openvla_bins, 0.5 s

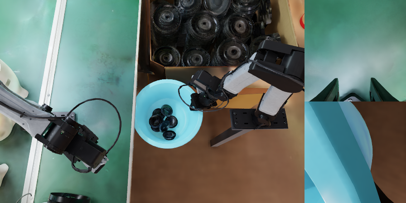R 175 25 1046, -37 38 85, 89 -12 44, 17. L -220 151 825, 0 28 96, -67 71 -21, 35. Camera 924, 0 -29 -96

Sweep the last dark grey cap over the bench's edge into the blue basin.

148 113 68 126 125 129 0 128 128 128 128 128 128 89
